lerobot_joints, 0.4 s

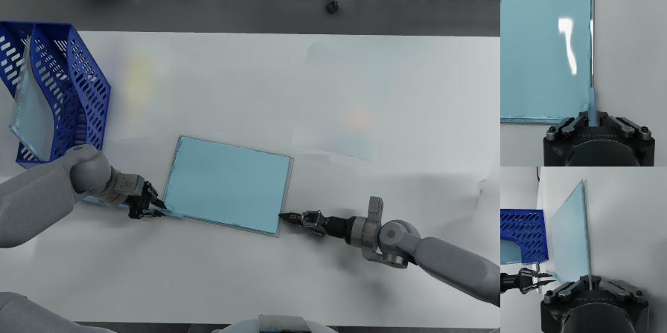R joints -30 35 -61 94 126 -17 -18, 349 -28 10, 25 88 -40, -15 -37 -92, 5. L joints 151 21 -73 -98 -30 2 45, 348 272 21, -7 -41 -91, -99 15 1, 15. Camera 94 48 1249, 30 1 -96, 3 -100 0
{"right_j1.pos": -30.3, "right_j2.pos": 34.9, "right_j3.pos": -61.0, "right_j4.pos": 94.1, "right_j5.pos": 126.4, "right_j6.pos": -17.1, "right_j7.pos": -17.5, "right_grip.pos": 5, "left_j1.pos": 151.1, "left_j2.pos": 21.2, "left_j3.pos": -72.7, "left_j4.pos": -98.0, "left_j5.pos": -29.6, "left_j6.pos": 1.6, "left_j7.pos": 45.0, "left_grip.pos": 15}

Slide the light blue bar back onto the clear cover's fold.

{"right_j1.pos": -29.5, "right_j2.pos": 35.4, "right_j3.pos": -60.9, "right_j4.pos": 93.1, "right_j5.pos": 127.5, "right_j6.pos": -19.8, "right_j7.pos": -17.4, "right_grip.pos": 0, "left_j1.pos": 151.6, "left_j2.pos": 23.9, "left_j3.pos": -73.2, "left_j4.pos": -97.3, "left_j5.pos": -30.4, "left_j6.pos": 1.0, "left_j7.pos": 46.1, "left_grip.pos": 0}
